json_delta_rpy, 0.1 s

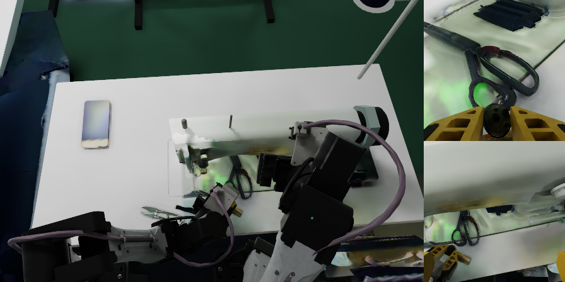R 174 -282 286, 59 -10 -80, -17 -98 0, 93. L 175 -155 44, 65 -56 -52, -66 -75 -2, 19. Camera -29 -103 885, 41 -3 -91, -7 -100 0

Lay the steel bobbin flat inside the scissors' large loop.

{"right": {"grip": 1.00}, "left": {"position": {"x": 0.7, "y": -2.4, "z": -1.0}, "rotation": {"roll": -0.1, "pitch": 0.0, "yaw": 0.6}, "grip": 0.13}}
